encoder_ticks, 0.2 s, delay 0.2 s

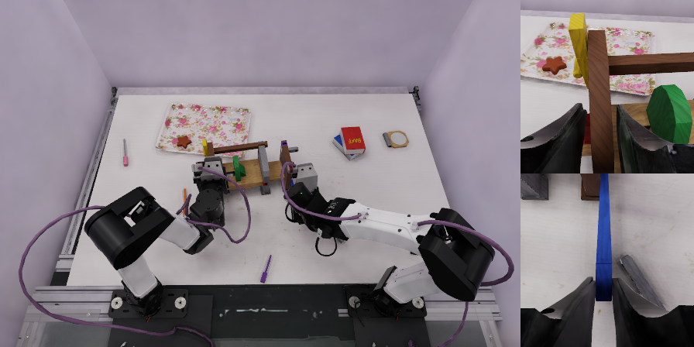R joints 51 81 41 -12 28 32, 250 -94 61, 71 12 -70, 17 -99 1, 14. L joints -44 97 22 76 -49 0, 347 153 124, 100 10 1, 10 -100 1, 31. Camera -189 24 952, 53 -1 -85, 0 -100 0
2634,2972,2510,1910,2365,2407,14,1550,3148,2295,2911,1487,2050,31

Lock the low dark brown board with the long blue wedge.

2634,2974,2508,1917,2364,2406,0,1548,3154,2297,2916,1479,2053,0
